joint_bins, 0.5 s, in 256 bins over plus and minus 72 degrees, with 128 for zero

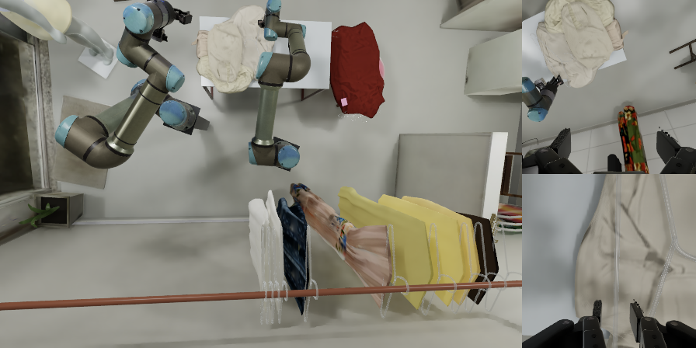R joints 105 -20 67 -137 -90 -7, 705 26 114, 0 0 -100, -38 92 0, 32. L joints 72 -127 111 -104 -82 -14, 374 355 785, 51 -2 -86, 3 100 -1, 88. Camera 4 -11 1910, -10 -14 -99, 35 -93 9

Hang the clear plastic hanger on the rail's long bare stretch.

128 131 126 127 128 129 93 128 128 128 128 128 128 255
